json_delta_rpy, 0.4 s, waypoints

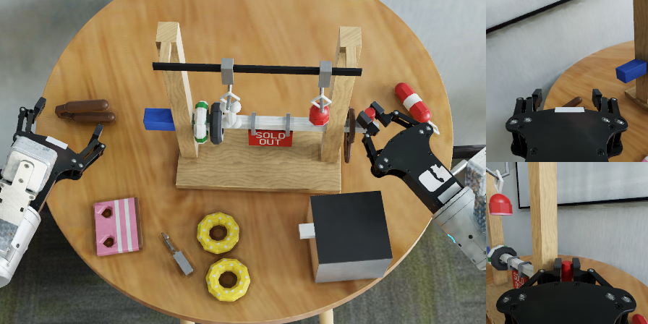R 591 -131 121, 76 64 14, 64 -77 1, 12. L 586 251 114, 95 -24 -20, -29 -89 -34, 70. Camera 150 3 877, 45 3 -89, 2 -100 -2

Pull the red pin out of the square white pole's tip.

{"right": {"position": {"x": -0.2, "y": -0.2, "z": 24.4}, "rotation": {"roll": -0.1, "pitch": 0.0, "yaw": 0.0}, "grip": 0.02}}
